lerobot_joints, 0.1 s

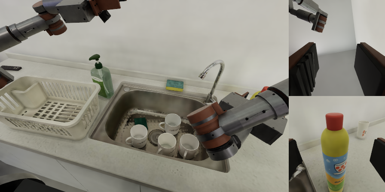R joints 26 102 -24 -101 72 127 147, 542 -256 220, 81 -57 -18, -58 -82 0, 72. L joints -8 34 -10 -89 0 -48 89, 556 199 480, -8 -99 11, 97 -6 25, 34. Torso joints 436. Base. Head 15 42. Camera 148 22 536, 71 19 -68, 25 -97 0
{"right_j1.pos": 25.9, "right_j2.pos": 101.8, "right_j3.pos": -24.1, "right_j4.pos": -101.3, "right_j5.pos": 72.0, "right_j6.pos": 127.5, "right_j7.pos": 146.8, "right_grip.pos": 100, "left_j1.pos": -7.8, "left_j2.pos": 33.5, "left_j3.pos": -10.1, "left_j4.pos": -89.4, "left_j5.pos": -0.2, "left_j6.pos": -48.2, "left_j7.pos": 89.4, "left_grip.pos": 47, "t1.pos": 436.2, "forward.pos": 0.0, "left.pos": 0.0, "turn_left.pos": 0.0, "pan.pos": 14.9, "tilt.pos": 42.0}

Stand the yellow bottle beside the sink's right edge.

{"done": true}
